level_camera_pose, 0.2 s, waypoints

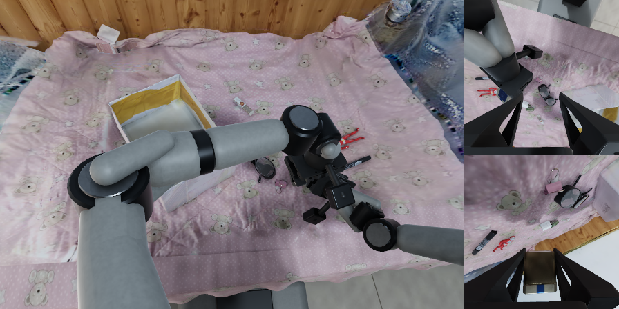R 273 749 324, -19 60 78, -88 -45 14, 47. L 207 637 259, 2 100 -8, -94 -1 -34, 63. Camera 856, 5 90 44, 100 -6 0
R568687331481560578412455514047 L552659315502600492406499466063

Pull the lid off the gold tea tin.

R573686327478557579404471494034 L568658319503599489405499469064
